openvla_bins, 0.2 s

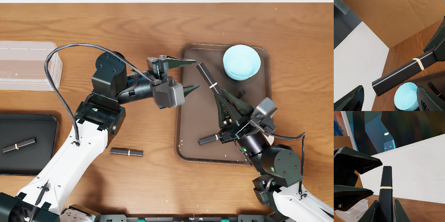R 121 -31 672, -57 -82 -3, 72 -52 47, 14. L 55 -79 663, 96 -23 18, 15 92 35, 50. Camera 908, 0 -34 -94

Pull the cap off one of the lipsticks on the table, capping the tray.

128 128 128 128 129 129 0 128 128 128 55 145 114 140
